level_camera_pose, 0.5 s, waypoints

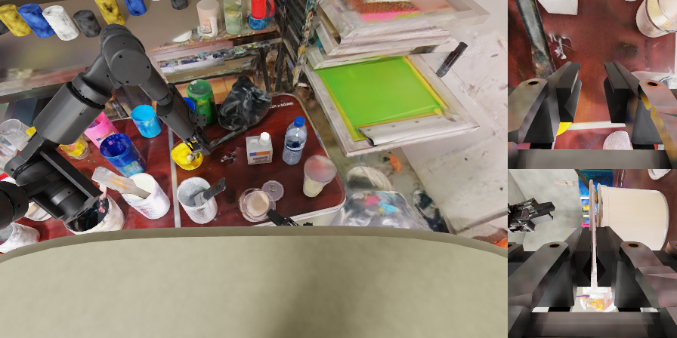R 49 709 241, -76 0 65, 1 100 2, 3. L -149 580 410, 25 97 4, 16 0 -99, 21. Base. Head 0 60. Camera 785, -1 87 50, 100 1 0
R512677310424500565501600502003 L463645352525597504516500401021 B500500500 E500500

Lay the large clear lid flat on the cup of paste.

R512677310424500565501600501024 L463645352525597504516500401022
